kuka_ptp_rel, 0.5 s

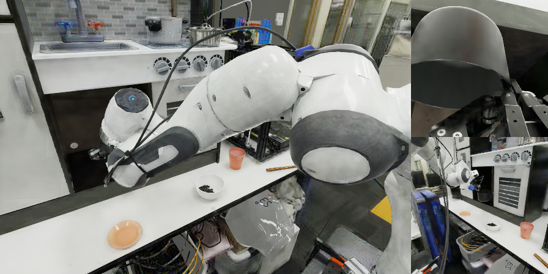R joints 54 43 -33 -93 7 166 23, 760 348 198, 65 4 -75, -7 100 -1, 4. Camera 84 522 626, 65 -59 -48, -65 -76 4

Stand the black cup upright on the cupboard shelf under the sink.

PTP_REL {A1 -13.32, A2 11.85, A3 6.23, A4 23.43, A5 1.33, A6 -8.32, A7 -4.86}
GRIP(0.0)
